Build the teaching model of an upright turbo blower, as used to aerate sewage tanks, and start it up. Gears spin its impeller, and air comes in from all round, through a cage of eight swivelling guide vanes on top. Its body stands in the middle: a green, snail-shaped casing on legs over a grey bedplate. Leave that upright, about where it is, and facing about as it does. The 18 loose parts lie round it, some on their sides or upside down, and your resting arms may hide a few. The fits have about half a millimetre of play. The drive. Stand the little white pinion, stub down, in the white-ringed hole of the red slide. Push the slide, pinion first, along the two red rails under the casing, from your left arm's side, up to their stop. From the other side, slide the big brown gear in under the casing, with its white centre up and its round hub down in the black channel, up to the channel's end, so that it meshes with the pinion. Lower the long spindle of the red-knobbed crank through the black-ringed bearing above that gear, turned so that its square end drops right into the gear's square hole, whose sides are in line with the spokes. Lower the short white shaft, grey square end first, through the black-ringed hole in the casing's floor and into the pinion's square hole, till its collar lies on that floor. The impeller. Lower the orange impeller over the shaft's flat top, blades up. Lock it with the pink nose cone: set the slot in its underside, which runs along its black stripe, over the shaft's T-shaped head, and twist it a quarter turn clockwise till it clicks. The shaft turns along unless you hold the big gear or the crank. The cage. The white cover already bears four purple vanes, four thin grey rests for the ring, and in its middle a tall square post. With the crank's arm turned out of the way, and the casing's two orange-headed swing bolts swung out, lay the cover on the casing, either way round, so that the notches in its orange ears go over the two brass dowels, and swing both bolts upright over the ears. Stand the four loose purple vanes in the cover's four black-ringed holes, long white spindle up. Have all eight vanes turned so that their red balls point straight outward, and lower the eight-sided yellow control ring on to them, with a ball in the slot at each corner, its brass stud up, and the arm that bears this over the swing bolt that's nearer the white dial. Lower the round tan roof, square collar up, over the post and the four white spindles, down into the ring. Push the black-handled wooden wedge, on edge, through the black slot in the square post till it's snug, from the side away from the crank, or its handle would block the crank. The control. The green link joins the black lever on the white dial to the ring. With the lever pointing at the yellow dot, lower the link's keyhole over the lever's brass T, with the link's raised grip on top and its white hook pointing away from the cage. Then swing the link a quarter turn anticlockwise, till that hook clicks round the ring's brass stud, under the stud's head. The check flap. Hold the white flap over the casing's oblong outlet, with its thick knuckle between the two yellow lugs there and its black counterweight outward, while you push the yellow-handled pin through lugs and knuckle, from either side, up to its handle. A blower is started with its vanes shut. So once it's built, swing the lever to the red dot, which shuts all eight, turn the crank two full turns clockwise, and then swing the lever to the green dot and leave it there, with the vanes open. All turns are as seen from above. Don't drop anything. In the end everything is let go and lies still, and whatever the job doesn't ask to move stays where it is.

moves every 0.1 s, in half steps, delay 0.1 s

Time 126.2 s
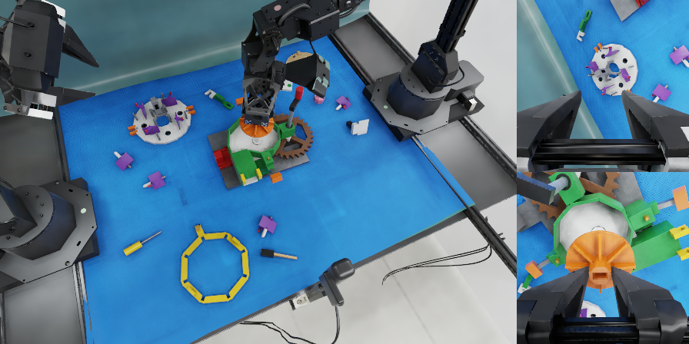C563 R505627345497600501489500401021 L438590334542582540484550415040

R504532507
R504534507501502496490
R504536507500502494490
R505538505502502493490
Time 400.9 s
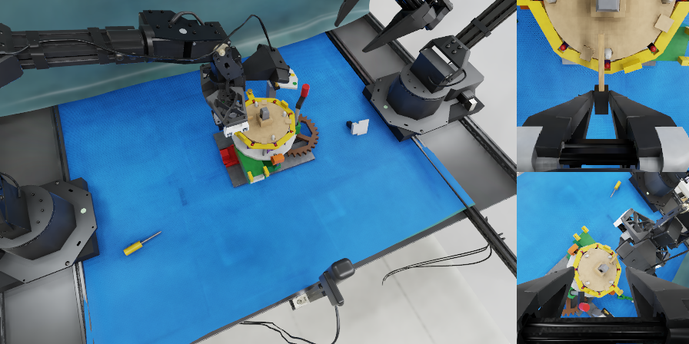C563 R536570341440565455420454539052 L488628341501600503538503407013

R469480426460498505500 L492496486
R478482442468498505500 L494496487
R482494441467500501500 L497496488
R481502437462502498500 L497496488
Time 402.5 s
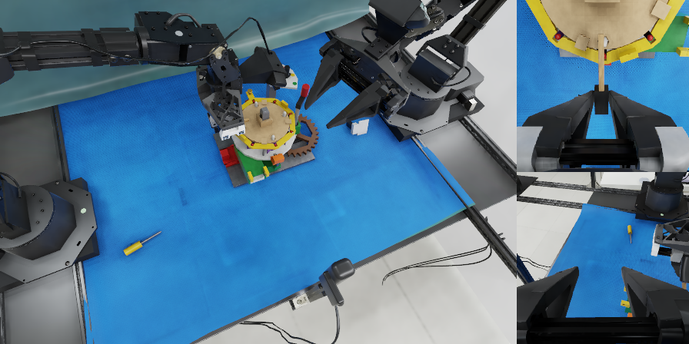C563 R526591323426535443440503580043 L486627339499600503537503407013

R523578537506520484500
R517552524503512489500
R520552526505512486500
R523560531509512487500
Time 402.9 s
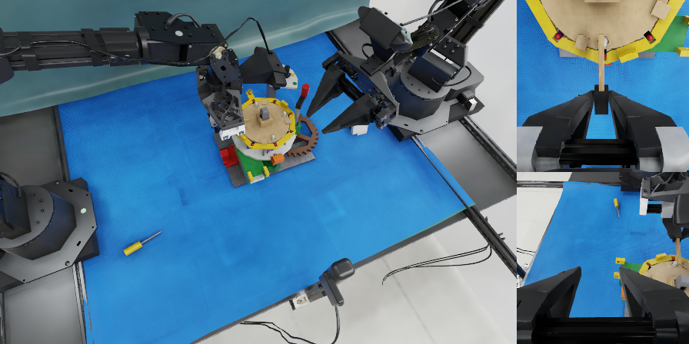C563 R528603329423542452449506586039 L486627339499600503537503407013

R527572538508514483500
R521552525505508488500
R523552529508508490494
R524558535511510489494
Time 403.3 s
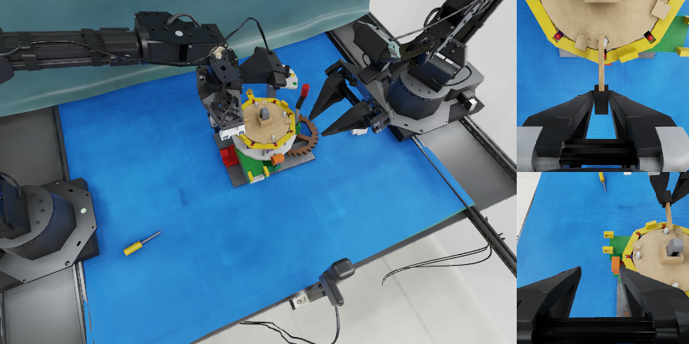C563 R531613334423550460457506590037 L486627339499600503537503407013

R530570542515512486500
R522550527509508489500
R523550529510508491500
R524560535514508490500
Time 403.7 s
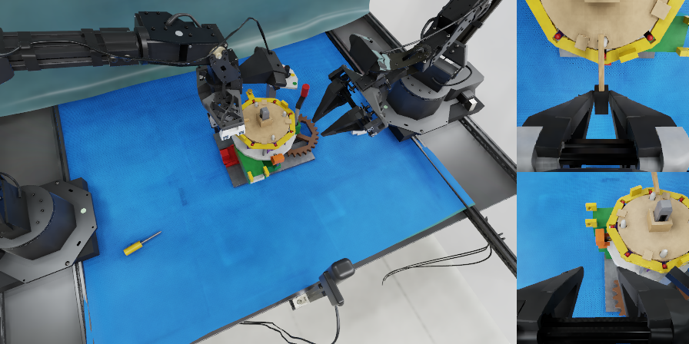C563 R535622341425558469465505594033 L486627339499600503537503407013

R527572545515510488500
R521548530512504491500
R513550525511502493500
R506552523511504493500
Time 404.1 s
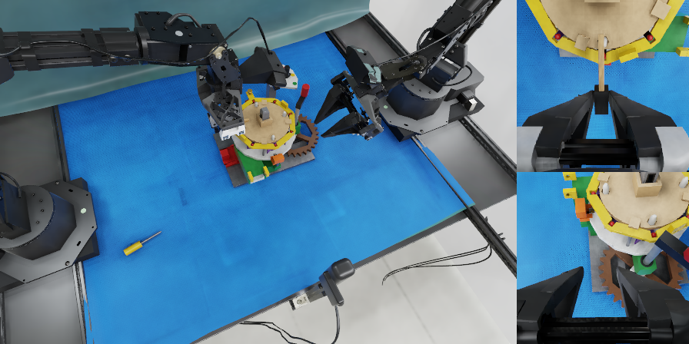C563 R538631346427564477471501596033 L486627339499600503537503407013

R504550522511502493500
R498544515507500496500
R496540507505498495500
R497536503505494496500
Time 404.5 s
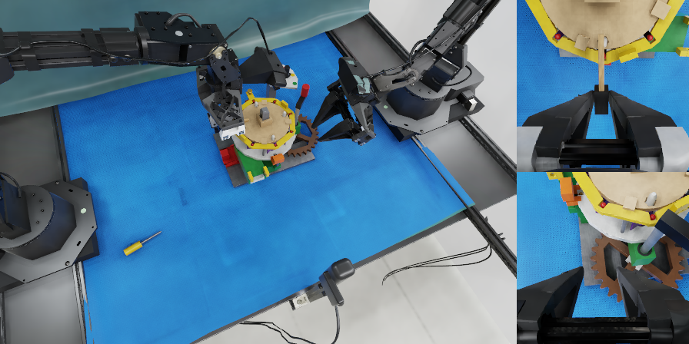C563 R537639348429568481474500597033 L486627339499600503537503407013

R500520500503494497500
R502516499503494497500
R501516498
R500518500501496498500
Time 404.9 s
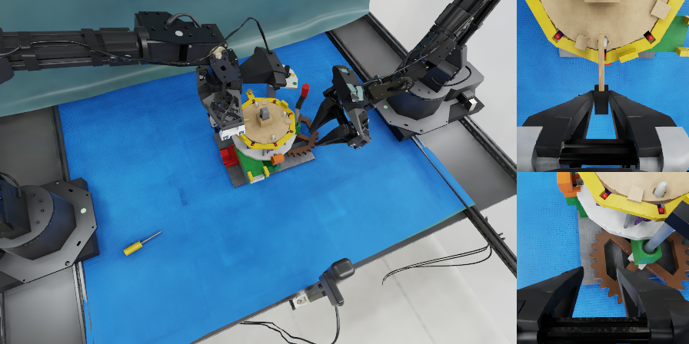C563 R537643348431569481472499596033 L486627339499600503537503407013

R499516498499496498500
R498514499499496498500
R499514496
R499508498
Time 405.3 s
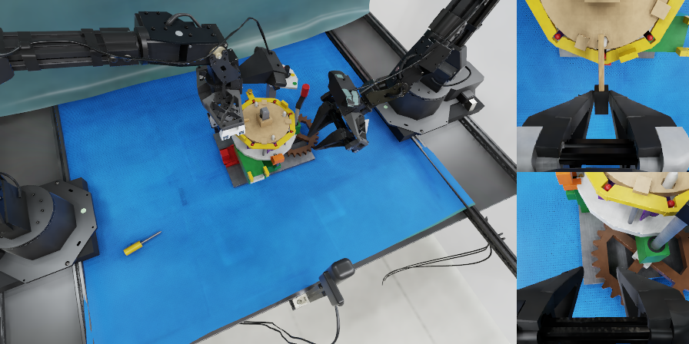C563 R536647347432571479471501596033 L486627339499600503537503407013

hold
R498496501
R498494501
R498494501
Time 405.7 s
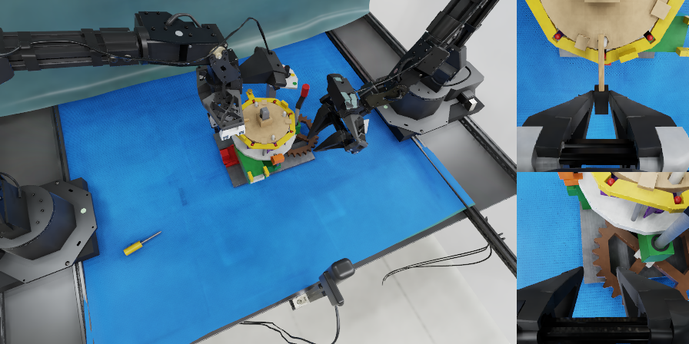C563 R536648347433571479470500596033 L486627339499600503537503407013

R498494501
R500496500
R500496500
hold
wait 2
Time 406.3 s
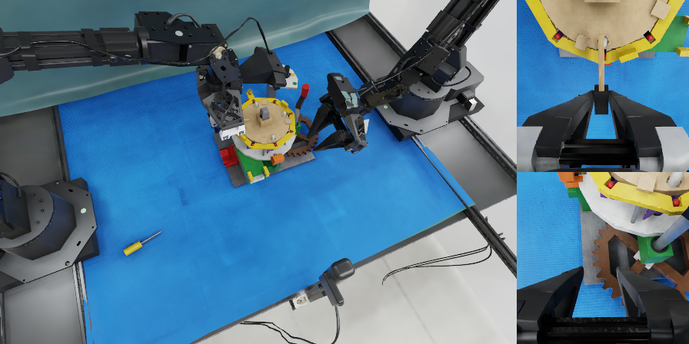C563 R536647347432571479470500595033 L486627339499600503537503407013

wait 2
R496508501499494498500
R492514500499490498500
R487526499501488498500
R489532497503486497500
